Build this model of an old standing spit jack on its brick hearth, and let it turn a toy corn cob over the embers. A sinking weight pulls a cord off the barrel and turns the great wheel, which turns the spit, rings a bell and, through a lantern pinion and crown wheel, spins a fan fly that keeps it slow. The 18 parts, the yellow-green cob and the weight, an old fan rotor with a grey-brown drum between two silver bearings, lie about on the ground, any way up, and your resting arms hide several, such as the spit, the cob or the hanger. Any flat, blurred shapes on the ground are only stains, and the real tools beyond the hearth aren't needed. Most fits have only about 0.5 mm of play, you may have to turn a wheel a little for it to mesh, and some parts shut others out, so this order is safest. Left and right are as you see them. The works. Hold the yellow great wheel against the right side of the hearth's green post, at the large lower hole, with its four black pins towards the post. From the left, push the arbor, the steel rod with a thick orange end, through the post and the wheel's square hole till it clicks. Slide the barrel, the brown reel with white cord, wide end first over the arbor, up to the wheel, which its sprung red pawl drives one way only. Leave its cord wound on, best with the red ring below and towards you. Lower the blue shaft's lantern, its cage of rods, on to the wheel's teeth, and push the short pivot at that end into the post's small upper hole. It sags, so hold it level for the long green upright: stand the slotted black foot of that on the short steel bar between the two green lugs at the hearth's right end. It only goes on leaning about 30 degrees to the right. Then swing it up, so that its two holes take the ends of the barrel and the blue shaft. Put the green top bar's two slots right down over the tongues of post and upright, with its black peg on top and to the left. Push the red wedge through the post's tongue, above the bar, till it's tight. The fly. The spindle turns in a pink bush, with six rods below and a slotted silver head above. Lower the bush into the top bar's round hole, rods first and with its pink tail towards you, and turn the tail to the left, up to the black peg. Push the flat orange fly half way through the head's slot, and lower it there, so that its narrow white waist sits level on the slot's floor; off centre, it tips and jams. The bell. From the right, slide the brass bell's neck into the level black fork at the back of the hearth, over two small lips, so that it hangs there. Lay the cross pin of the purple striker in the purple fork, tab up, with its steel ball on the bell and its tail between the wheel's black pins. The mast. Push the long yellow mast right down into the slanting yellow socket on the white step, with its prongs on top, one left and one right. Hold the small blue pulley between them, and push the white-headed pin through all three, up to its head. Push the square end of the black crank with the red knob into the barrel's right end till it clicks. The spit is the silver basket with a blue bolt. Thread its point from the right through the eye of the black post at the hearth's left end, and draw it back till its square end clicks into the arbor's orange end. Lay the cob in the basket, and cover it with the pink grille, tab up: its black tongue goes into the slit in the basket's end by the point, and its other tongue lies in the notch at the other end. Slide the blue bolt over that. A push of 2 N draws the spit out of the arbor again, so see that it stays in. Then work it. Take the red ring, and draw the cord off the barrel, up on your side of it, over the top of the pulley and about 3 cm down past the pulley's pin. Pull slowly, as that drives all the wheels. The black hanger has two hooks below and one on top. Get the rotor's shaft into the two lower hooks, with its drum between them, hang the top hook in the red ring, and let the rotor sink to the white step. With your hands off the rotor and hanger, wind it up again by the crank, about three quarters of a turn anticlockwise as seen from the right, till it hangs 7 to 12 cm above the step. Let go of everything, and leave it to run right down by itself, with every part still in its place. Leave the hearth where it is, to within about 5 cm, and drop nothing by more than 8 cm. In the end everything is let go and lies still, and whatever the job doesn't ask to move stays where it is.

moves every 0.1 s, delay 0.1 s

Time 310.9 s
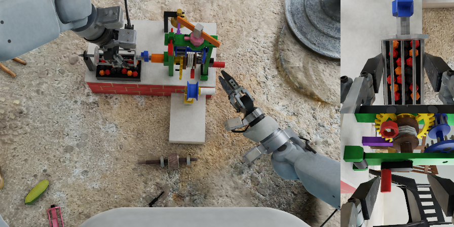C575 R536752346441492580500400491063e615685245 L476754352529596500496501400048e410625296

hold
L502500500
L502500500
L502500500
hold
hold
L501499500
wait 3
L501499499
hold
L500499499
L500500499
hold
hold
L501500500
hold
L501500501
hold
hold
L501499501
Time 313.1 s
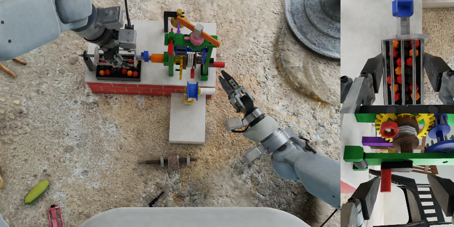C575 R536752346441492580500400491063e615685245 L476753352529596500496501400048e410625296

hold
L501499501
L501498501
L501498501
L500498501
L500497501
L501497500
L501497500
L501498499
L501498499
L501498499
L501499498
L501499498
L503501501
